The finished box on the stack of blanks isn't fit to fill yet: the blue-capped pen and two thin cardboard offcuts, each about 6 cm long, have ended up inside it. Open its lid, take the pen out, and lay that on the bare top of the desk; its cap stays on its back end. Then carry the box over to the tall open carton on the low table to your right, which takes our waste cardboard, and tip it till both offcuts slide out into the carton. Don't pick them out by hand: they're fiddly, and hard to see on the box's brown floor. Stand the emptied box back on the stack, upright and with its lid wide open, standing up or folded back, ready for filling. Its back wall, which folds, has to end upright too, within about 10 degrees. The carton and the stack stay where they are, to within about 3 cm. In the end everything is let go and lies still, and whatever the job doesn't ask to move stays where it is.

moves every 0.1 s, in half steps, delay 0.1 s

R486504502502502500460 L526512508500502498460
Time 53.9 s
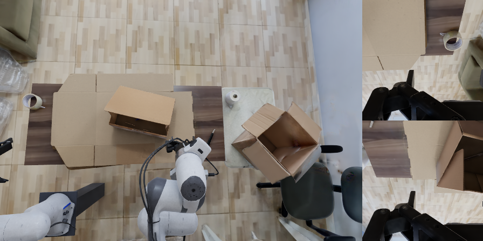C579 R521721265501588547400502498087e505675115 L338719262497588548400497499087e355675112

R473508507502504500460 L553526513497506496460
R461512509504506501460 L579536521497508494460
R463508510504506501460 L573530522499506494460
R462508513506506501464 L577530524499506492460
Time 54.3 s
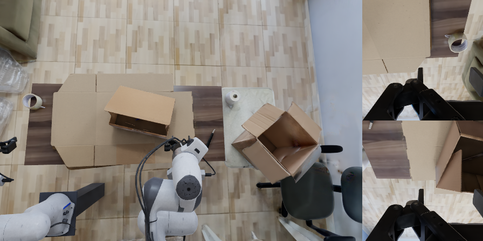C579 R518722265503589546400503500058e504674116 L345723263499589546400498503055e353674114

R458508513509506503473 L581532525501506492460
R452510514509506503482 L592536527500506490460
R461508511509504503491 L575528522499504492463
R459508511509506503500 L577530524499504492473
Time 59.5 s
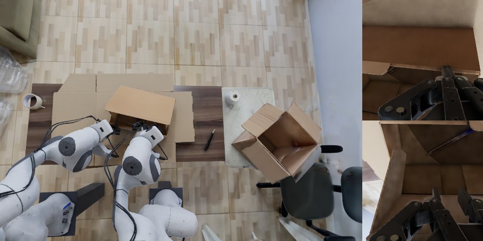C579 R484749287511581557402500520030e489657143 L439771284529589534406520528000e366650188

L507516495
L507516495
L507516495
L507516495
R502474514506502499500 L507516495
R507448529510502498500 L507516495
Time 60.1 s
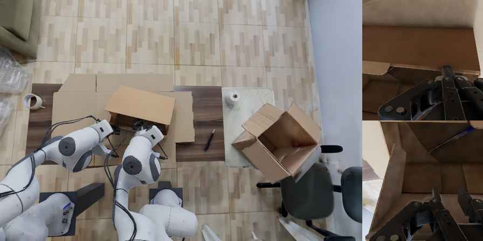C579 R484749287512581557402500520030e489656144 L439771284529589534406520528000e366650188

R509426543513502496500 L507516495
R510434535512500496500 L507516495
R509434541512500496500 L507516495
R506434546512500496500 L507516495
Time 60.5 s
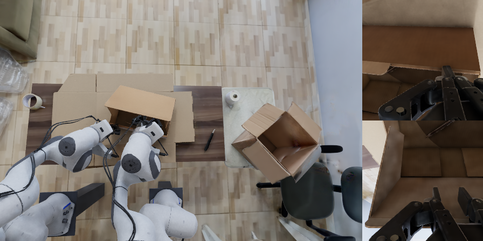C579 R484741293512578562402499521030e488656145 L439771284529589535406520528000e366650188

R506428558512500496500 L507516495
R502442548508500497500 L507516495
R497450557506498497500 L507516495
R493454566 L507516495
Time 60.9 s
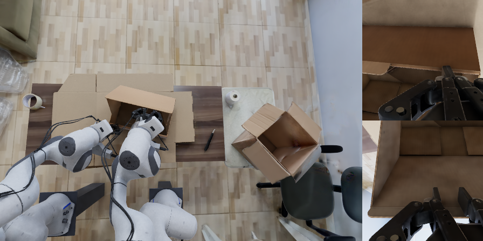C579 R485730301514573567402499521030e486656148 L439771284529589535406520528000e366650188

R491450579504496497500 L507516495
R493462566 L507516495
R492470572497488496500 L507516495
R489474579493482493500 L507516495
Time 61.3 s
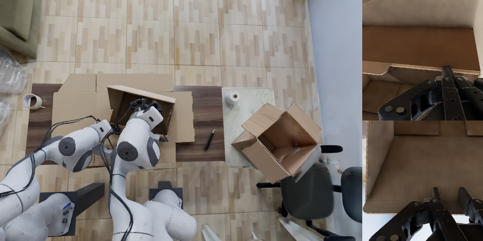C579 R484724311514571569402500520030e486653156 L439771284529589535406520528000e366650188

R487474589490476491500 L507516495
R488482599484466488500 L507516495
R489492603480460487500 L507516495
R493500580480466489500 L507516495
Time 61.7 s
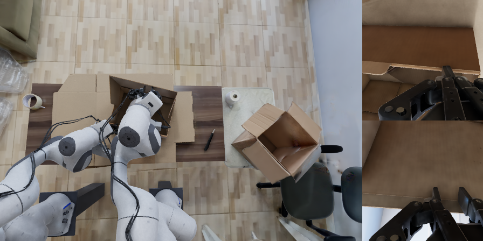C579 R483720321510573568401505509030e489650166 L439771284529589535406520528000e366650188

R493510578480462489500 L507516495
R489518577477456486500 L507516495
R488526575477450484500 L507516495
R490534577477448484500 L507516495
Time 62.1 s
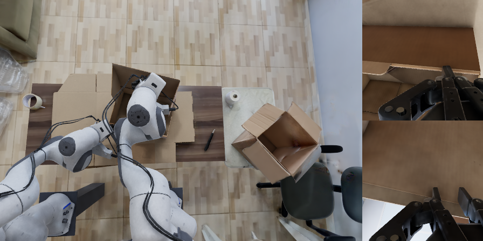C579 R484721335502578563402513488030e498649182 L439771284529589535406520528000e366650188

R492542574479446483500 L507516495
R492546572479444485500 L507516495
R490548562479444485500 L507516495
R489546557479444485500 L507516495
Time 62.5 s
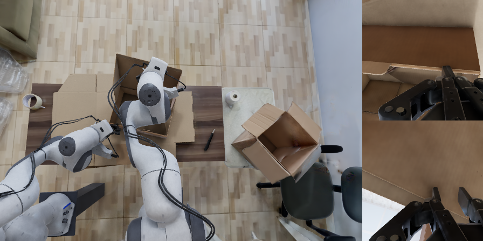C579 R486727346495583556410520463031e504650195 L439771284529589535406520528000e366650188

R481538521482448487500 L491492493
R474528488482452489500 L476466490
R469520461484456488500 L462444488500498502500
R468514444484458490500 L435434487
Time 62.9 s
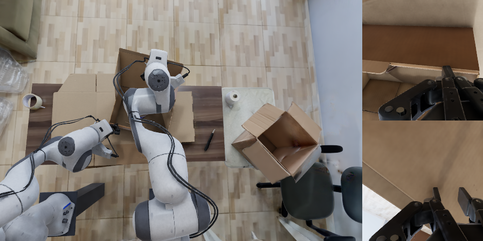C579 R486732349490586549420523444031e507652203 L438770284529589534406520528000e366650186

R467512437486460490500 L414434484503498504500
R470510432486460490500 L399440480503496504500
R478506439488470492500 L421458477
R479508433488470492500 L423460474501498504500
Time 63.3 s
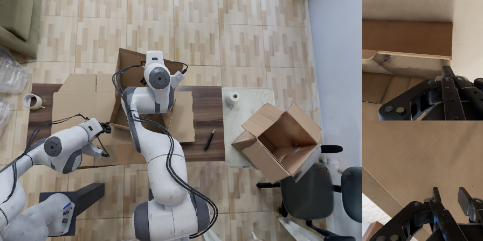C579 R483734344487590542434524429031e506652202 L426762284527589536405518526000e360648177

R480510426488468490500 L423460474501498504500
R479514420488464490500 L413456476501496504500
R480510430489472494500 L429462477
R480510430489472494500 L427460474503498504500
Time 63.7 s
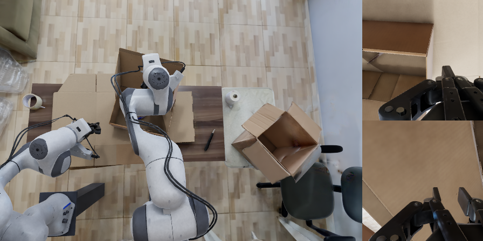C579 R482736340486592537444524421031e505652200 L417758283525590537404517523000e356648169

R480510426488470492500 L422458470503498506500
R479512420488464490500 L412454468503496506500
R478508431491472493500 L428460471503498506500
R478508429489470494500 L426458470503496506500
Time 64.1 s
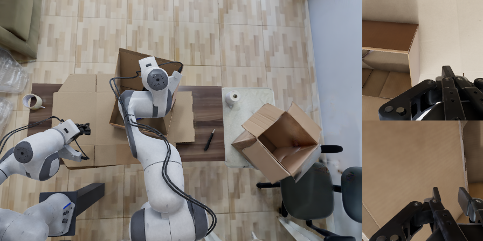C579 R481738333486594532457523413031e504651198 L405753281522590538403515520000e352649158

R478510427489468494500 L423456466503496508500
R477512421488464492500 L413454466504494510500
R479508433491472493500 L430462471503496508500
R478508431491472493500 L426460468503496508500
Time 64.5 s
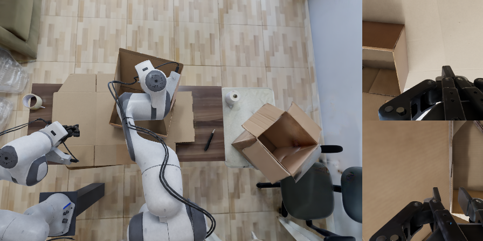C579 R480741327487596526470521407031e503650196 L395748279519590540402513517000e349652148

R478508427489468494500 L423460466503496508500
R477510421488464492500 L413456466503494508500
R479506433489472496500 L430462471505496507500
R478508431489472494500 L428460469505496507500
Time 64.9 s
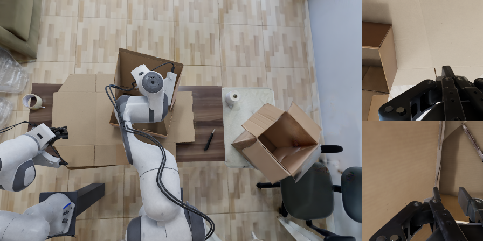C579 R479743322488597521484519403031e502650194 L385742276515590541401510514000e348656138

R480508428489468494500 L424460468503496508500
R479510422488464492500 L413458466504494510500
R481506432491472493500 L430466471503496508500
R482512426490466491500 L458476477503498506500
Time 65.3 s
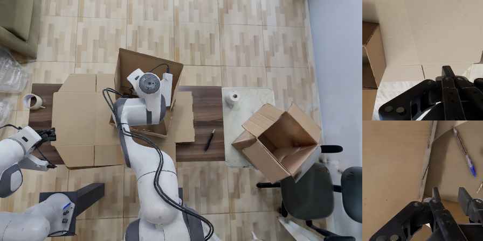C579 R477745316489598515497515401031e502650192 L374737273511590543401507510000e348660131

R482520416488458488500 L479488481
R484538416485450484500 L490496488
R485548423485448484500 L492498489
R487542437488458488500 L492498491
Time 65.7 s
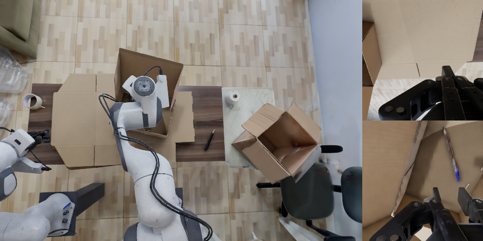C579 R475749308493599508517509402031e501649190 L372736272511589544401507510000e349662127

R492542453488466490500 L493498493
R494540466490472491500 L493498493
R494538475491476493500 L495498495
R492536479491480495500 L497498496
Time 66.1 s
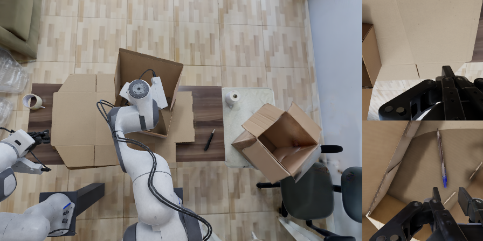C579 R475755305498600504530505405031e501650192 L372736271510590543401506510000e348663126

R491530481493482497500
R489524484493482497500
R489522484496484499500
R488520486496484499500
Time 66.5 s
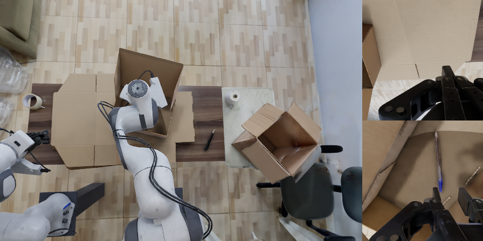C579 R476759304500600502535502406031e501650194 L372736271510589544401505511000e348663125

R488520488496484499500
R488516488498486498500
R488510490498490500500
R488504490500492500500
